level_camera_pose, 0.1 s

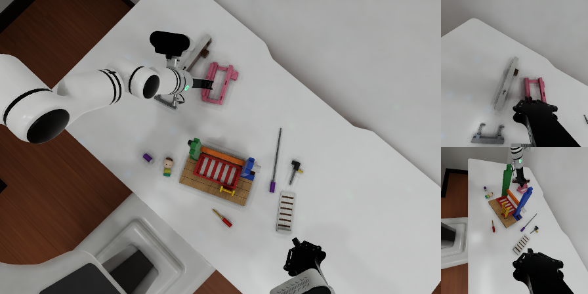R 173 678 -131, -5 87 50, 79 -27 54, 0. L -43 817 293, 34 89 30, 92 -26 -28, 7. Camera 843, 0 99 13, 100 0 0
R543670217495587550579473554000 L489704323534589530592474472007

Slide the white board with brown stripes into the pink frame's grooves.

L489704323534589530592474472000
